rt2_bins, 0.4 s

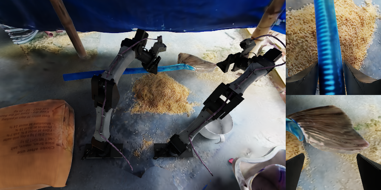R 413 -475 278, 86 42 -28, 43 -90 -1, 87. L 401 -94 222, 12 -73 -67, -93 -32 18, 38. Camera -174 -16 867, 53 -1 -85, -1 -100 1

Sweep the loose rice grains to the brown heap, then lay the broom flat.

0 128 128 128 128 128 128 0 137 114 100 136 134 126 255
